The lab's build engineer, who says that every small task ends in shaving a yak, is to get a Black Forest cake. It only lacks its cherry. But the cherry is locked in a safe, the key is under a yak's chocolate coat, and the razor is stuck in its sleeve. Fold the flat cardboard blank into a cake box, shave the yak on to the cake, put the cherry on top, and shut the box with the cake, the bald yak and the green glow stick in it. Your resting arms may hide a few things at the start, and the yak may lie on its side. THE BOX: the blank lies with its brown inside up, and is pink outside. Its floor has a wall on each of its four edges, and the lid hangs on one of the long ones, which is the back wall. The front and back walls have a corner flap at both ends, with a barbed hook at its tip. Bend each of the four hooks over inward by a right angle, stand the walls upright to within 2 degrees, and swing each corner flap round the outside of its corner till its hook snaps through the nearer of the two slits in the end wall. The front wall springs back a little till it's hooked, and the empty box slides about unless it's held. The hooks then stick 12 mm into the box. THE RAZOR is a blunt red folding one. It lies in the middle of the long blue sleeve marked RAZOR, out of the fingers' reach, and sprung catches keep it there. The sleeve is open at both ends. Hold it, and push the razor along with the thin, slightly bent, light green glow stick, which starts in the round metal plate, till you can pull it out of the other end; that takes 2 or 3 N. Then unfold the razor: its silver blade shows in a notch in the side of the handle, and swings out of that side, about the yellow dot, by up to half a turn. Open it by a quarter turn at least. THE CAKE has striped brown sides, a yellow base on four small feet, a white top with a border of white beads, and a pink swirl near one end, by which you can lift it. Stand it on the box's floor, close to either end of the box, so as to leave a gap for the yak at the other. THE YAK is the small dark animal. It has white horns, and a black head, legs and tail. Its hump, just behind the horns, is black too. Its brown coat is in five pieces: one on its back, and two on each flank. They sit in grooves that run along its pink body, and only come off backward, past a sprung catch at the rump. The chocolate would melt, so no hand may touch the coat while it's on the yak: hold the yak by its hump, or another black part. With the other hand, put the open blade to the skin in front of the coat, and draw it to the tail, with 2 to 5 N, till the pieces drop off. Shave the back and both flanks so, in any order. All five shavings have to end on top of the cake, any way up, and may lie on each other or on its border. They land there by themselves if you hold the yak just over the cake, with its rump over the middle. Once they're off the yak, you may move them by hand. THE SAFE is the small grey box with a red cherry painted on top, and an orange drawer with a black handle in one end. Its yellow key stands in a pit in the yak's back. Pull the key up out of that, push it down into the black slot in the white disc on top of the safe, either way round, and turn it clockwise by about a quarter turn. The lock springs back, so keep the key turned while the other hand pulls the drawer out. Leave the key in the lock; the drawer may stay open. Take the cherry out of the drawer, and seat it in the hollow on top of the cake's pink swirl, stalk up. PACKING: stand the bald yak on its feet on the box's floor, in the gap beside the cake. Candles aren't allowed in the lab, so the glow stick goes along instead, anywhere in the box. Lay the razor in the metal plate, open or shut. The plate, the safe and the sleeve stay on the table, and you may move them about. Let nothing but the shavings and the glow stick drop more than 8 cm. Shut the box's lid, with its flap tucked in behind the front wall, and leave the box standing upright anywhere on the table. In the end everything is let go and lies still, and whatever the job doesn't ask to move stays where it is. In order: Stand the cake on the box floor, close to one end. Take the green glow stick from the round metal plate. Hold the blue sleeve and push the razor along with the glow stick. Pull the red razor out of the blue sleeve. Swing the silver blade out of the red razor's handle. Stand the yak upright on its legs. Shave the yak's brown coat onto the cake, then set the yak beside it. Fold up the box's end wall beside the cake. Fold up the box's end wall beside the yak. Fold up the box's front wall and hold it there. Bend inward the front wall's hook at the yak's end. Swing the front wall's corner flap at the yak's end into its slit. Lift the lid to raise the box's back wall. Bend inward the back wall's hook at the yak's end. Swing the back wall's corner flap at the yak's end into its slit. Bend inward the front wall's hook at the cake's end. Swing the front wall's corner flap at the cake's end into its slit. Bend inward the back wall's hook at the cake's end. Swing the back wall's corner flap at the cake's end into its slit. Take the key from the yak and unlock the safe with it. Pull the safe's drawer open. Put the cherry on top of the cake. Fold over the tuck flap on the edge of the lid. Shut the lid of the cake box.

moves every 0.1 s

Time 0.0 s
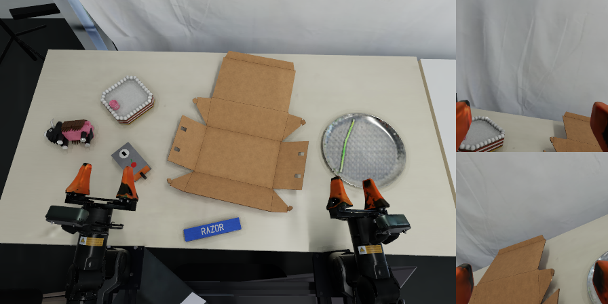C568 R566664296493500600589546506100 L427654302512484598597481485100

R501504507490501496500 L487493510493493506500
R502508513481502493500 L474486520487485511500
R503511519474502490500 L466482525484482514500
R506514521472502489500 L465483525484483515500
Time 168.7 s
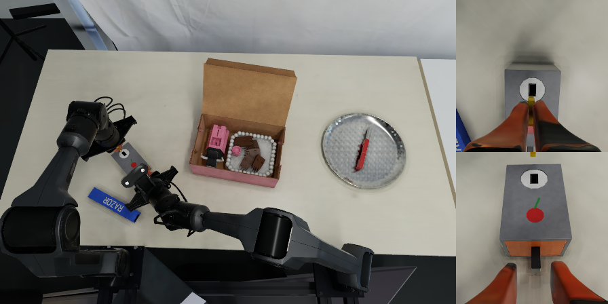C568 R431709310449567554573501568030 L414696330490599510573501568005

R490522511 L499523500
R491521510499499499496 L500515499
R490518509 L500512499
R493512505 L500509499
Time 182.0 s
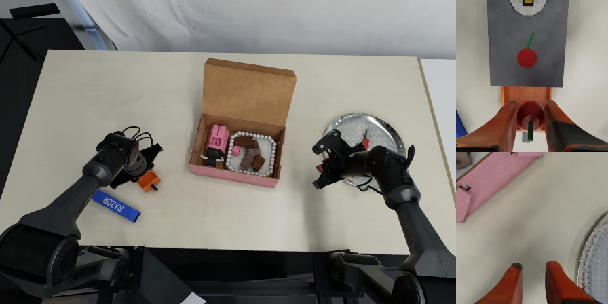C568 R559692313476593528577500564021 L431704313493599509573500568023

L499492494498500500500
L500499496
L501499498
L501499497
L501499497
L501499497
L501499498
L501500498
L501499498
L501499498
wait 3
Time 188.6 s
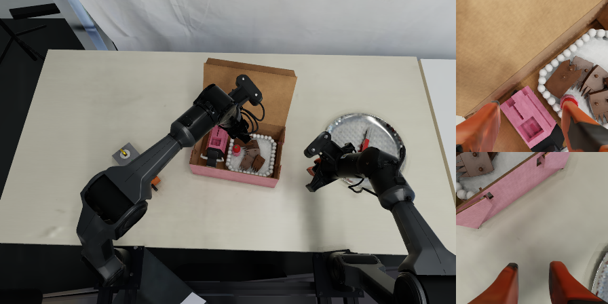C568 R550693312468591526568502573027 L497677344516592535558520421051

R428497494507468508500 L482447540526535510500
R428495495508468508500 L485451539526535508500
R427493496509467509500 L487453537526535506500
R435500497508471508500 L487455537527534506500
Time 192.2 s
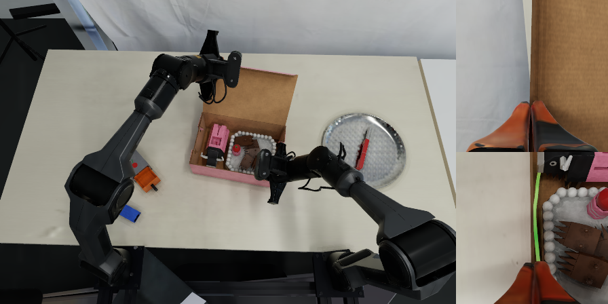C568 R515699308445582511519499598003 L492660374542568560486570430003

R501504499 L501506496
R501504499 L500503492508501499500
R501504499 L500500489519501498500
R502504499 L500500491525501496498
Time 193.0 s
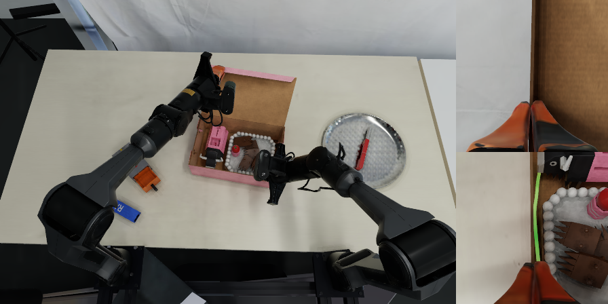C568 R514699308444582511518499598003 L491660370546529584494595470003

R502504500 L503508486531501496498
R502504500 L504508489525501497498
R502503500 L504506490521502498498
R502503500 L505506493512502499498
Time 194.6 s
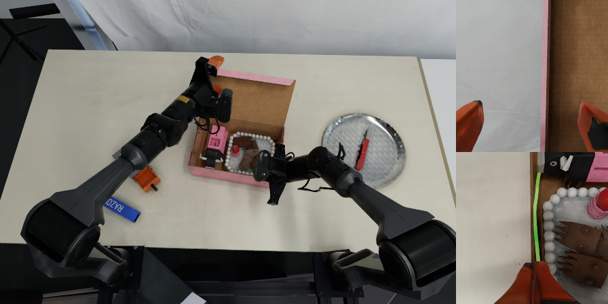C568 R514699307444582511518499598003 L490654364548536580493593463083

R501503500 L496515507463497507508
R502502500 L484524505466488506500
R501502500 L477530506467480504500
R501502500 L473535508467473502500
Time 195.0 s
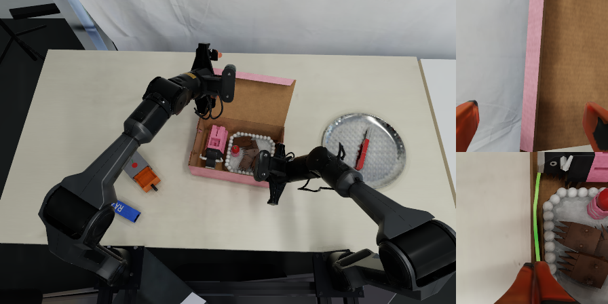C568 R514699307444582511518499598003 L487659366536565567495573432087

R501502500 L471536509467471501500
R501502500 L475532507472474501500
R501502500 L479527504476478501500
R501502500 L489515500486488500500
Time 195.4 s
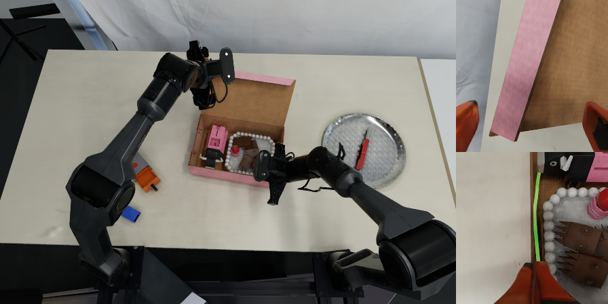C568 R514699307444582511518499598003 L481667369518583553514551415087

R502502500 L496505497493494499500
R501502500 L499501498497498499500
R501502500
R501502500 L500503499
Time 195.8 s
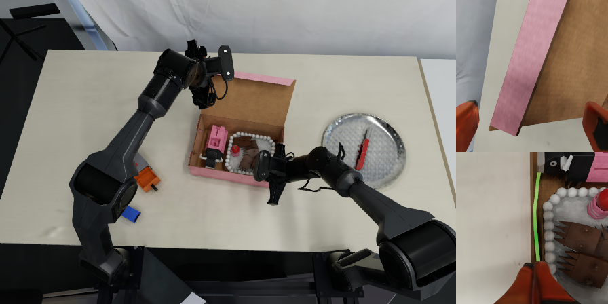C568 R514699307444582511518499598003 L480667369517584551516549414087

R501502500 L499504499
R501502500 L500505499
R501502500 L499505499
R501502500 L499505499
R501502500 L500505499
R501502500 L500505499
R502502500 L499505499
R502502500 L499505499
R501502500 L499505499
R501502500 L500505499
R500500500500500500498 L500508494499498499500
R499497501501500501498 L500511490
R499498501 L500508482
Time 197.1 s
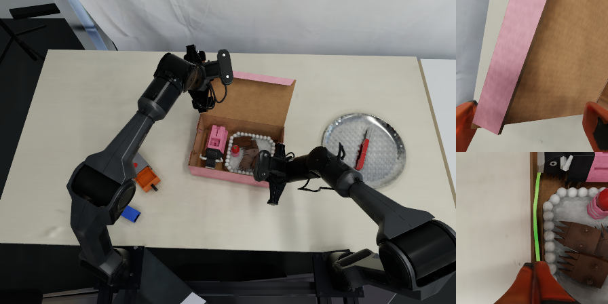C568 R514699307444582511518499598003 L479670367516585550517547414087

L500500477
R500499500 L497496464497499501500
R500500500500500500498 L493496452492499503500
L492498447490499503500
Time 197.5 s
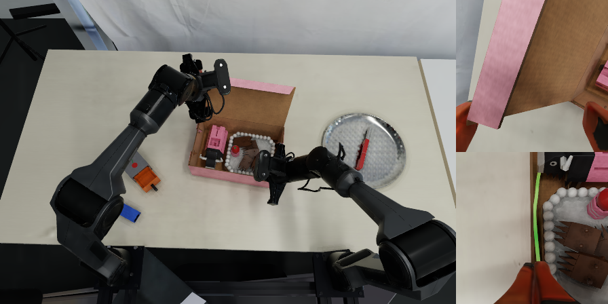C568 R514699307444582511518499598003 L477667357515586550518547414087

L492500446490500503500
L493504448490500503500
R500500500 L493508450490500503500
L494511454491500503500
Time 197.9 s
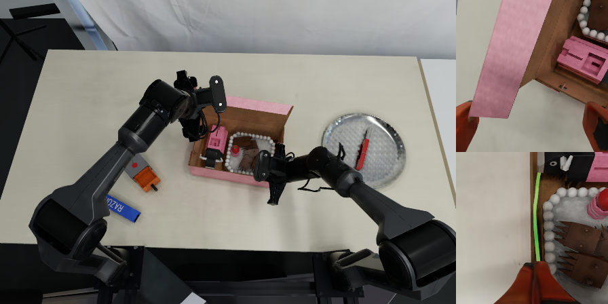C568 R514699307444582511518499598003 L474667343513589544517541410087

L495514456492500503500
L495516461492500502500
L496517466492500501500
R504486499500500500516 L498517471493501501500
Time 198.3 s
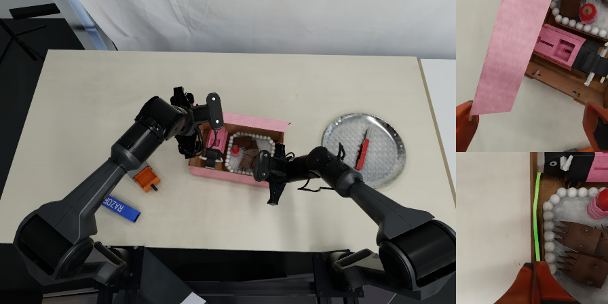C568 R514699307445583511518499598005 L472669333512591540516538409087

R508471499501499500516 L500518473493501500500
R527470480500498500511 L501520473493504501500
R543474461500496500500 L503523473493507503500
R553482461499505500500 L504528470492510504500
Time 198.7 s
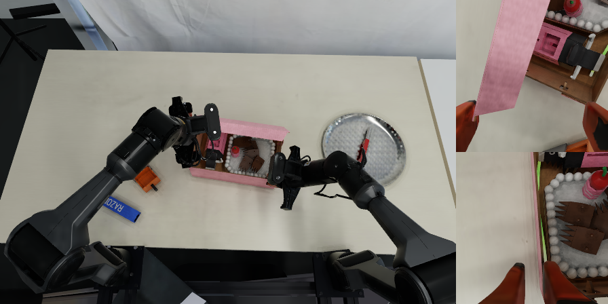C568 R525693301446583512522500598017 L471672328512592538513536408087

R557487470499513500500 L504533466491512505500
R556487481501518500500 L504536466490514506500
R555487485501519500500 L505538467490515506500
R544489487501515500500 L506545469489516506500
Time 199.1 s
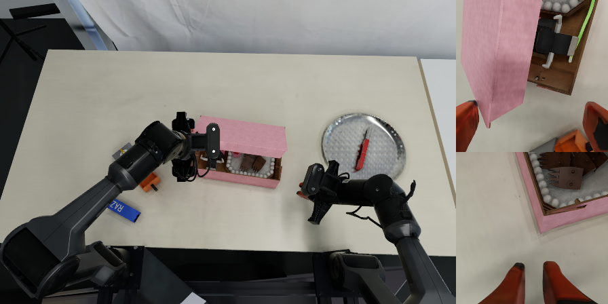C568 R544690295451584524544500590017 L469680321509594532499532405087

R533490488501510500500 L506552471488516507500
R517492492501504500500 L506553476488513506500
R506493495 L505552479488510505500
R500494498502498501500 L505548485489506503500
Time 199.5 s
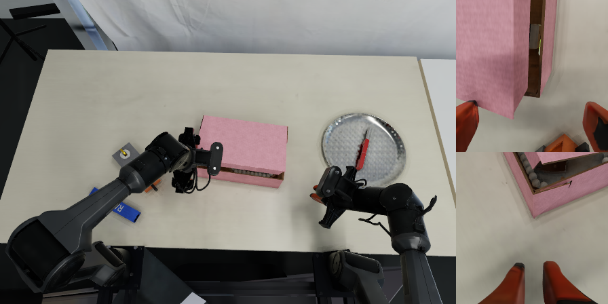C568 R551689294453584528552501585017 L469693315506597522486523404087

R499494500503498501500 L505544488490503502500
R499494500503497500500 L505536491493502501500
R498493500502497501500 L504530492495501500500
R498493501502498501500 L503521492496501500500
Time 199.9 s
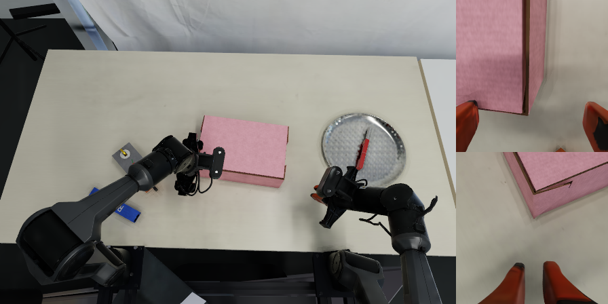C568 R551689294453584528552501585017 L470699315507598520484521403087

R498493501502498501500 L501517491495501501500
R497492501503498501500 L494493491497501500500
R497492501503498501500 L488469493499501498500
R498493501503498501500 L483454493501501497500
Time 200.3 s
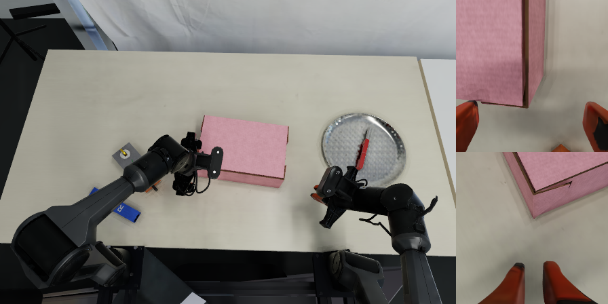C568 R551689294453584528553501585017 L469695314508598520483521404087

R498493501502498501500 L481445496503500497500
R498493501502498501500 L484453497503500497500
R498493501502498501500 L487461497502500497500
R498493501503498500500 L492480497500500499500
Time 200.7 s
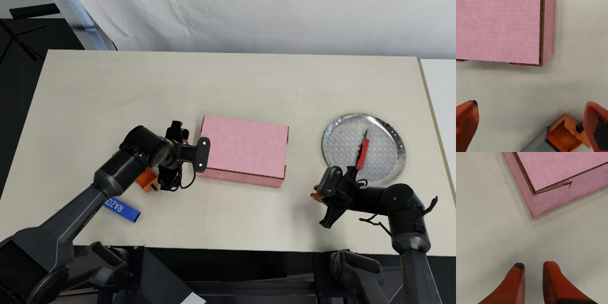C568 R551689294453584528553501585017 L464679315512596525484527405087

R498492501503498500500 L497495498
R498493501503498501500 L499502498
R498493501503497501500 L499502498
R498493501502497500500 L500502498
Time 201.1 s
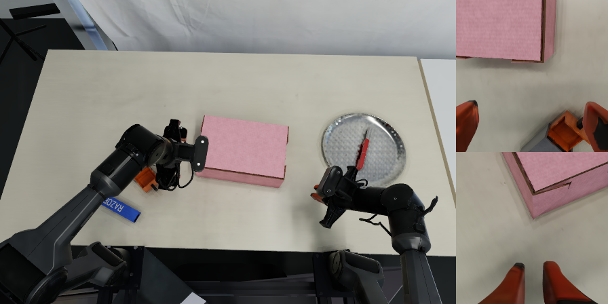C568 R551689294453583529553500585017 L463678315512596525484527405087

R498493501502498500500 L500502498
R497493501502498501500 L500502498
R498493501503498500500 L500502498
R498493501503497500500 L500502498
R498493501503497500500 L500502498
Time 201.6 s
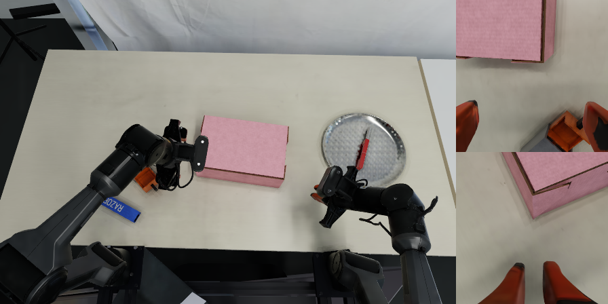C568 R551689294453583529553501585017 L463678315512596525484527405087

R498493501502498500500 L500502498
R498493501502498500500 L500502499
R498493501503498500500 L499502499
R498493501503497500500
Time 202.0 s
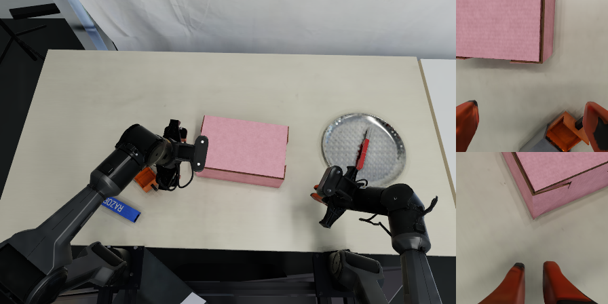C568 R551689294453583529553501585017 L463678314512596524484526405087

R498493501503497500500
R499493501503497500500
R498493501503498500500
R498493501503497500500
R498493501503497500500
R498493501503497500500
R498493501503497500500
R498493501503497500500
R498493501503497500500
R498493501503497500500
R498493501503497500500
R498494501502498500500
R498495500
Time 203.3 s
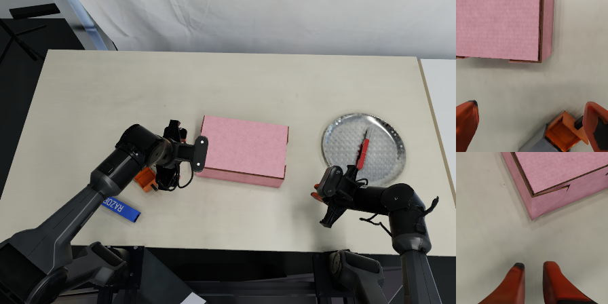C568 R551688294453583529552499585017 L463679314512596524484526405087

R498497500
R499497500
R499497500
R499498499
R499498499
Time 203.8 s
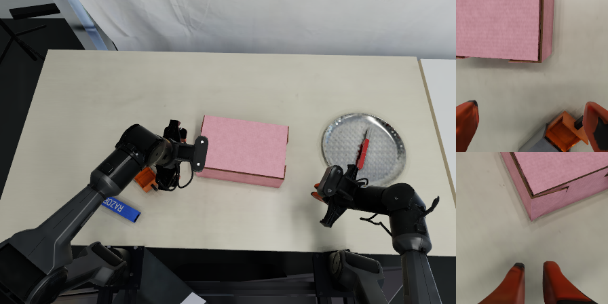C568 R551688294453583530552499586017 L463679314512596524484526405087

done
